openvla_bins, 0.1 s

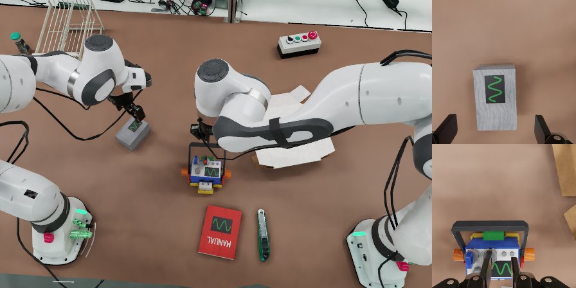R -9 -8 1002, -1 43 90, 100 5 -2, 26. L -304 -100 1104, -3 44 90, 82 53 -23, 84. Camera 1110, 1 -43 -90

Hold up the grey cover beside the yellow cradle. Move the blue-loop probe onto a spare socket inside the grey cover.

118 134 128 128 128 128 75 124 132 135 128 127 125 243
